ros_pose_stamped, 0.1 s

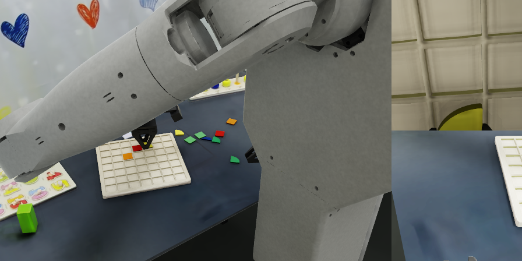R 190 -5 118, 38 86 -33, 91 -41 -1, 10. L 496 90 25, 1 -1 -100, -88 48 -1, 23. Camera -370 612 779, 63 -51 -58, -63 -78 0
right_pose: {position: {x: 0.1900, y: -0.0047, z: 0.1182}, orientation: {x: -0.687, y: -0.442, z: -0.482, w: 0.317}}
right_gripper: {position: 0.0102}
left_pose: {position: {x: 0.4956, y: 0.0903, z: 0.0247}, orientation: {x: 0.509, y: -0.861, z: 0.008, w: 0.000}}
left_gripper: {position: 0.0233}

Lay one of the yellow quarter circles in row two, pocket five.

right_pose: {position: {x: 0.1900, y: -0.0050, z: 0.1182}, orientation: {x: -0.687, y: -0.442, z: -0.482, w: 0.317}}
right_gripper: {position: 0.0104}
left_pose: {position: {x: 0.4957, y: 0.0936, z: 0.0247}, orientation: {x: 0.508, y: -0.861, z: 0.008, w: -0.002}}
left_gripper: {position: 0.0194}
